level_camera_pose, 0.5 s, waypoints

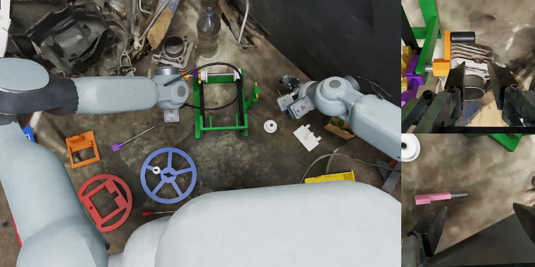R 288 1045 382, -17 91 39, -51 -42 75, 75. L -94 1023 400, -5 91 42, -100 -2 -7, 24. Camera 1194, 0 98 22, 100 0 0
R572761345483591539449458575075 L476756350495591542400498493024

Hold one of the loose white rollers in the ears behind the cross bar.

R588774344524589538437484576076 L476756350495590542400498493024
